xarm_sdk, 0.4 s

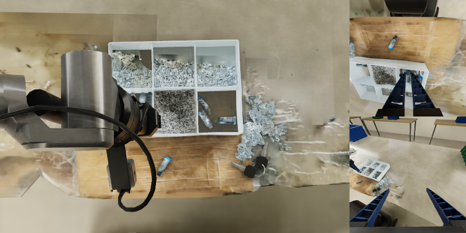R 241 -413 239, 75 31 -59, 39 -92 0, 101. L 302 77 52, 1 -14 -99, -10 99 -14, 12. Camera 190 -2 893, 15 0 -99, 2 -100 0
right.set_servo_cartesian([241.2, -413.0, 239.1, 179.9, -54.0, 22.9])
right.set_gripper_position(850)
left.set_servo_cartesian([301.6, 77.0, 52.5, -172.2, -0.5, -174.0])
left.set_gripper_position(101)

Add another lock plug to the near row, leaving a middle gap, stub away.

left.set_servo_cartesian([298.7, 78.2, 28.7, -171.9, -0.1, -175.6])
left.set_gripper_position(42)
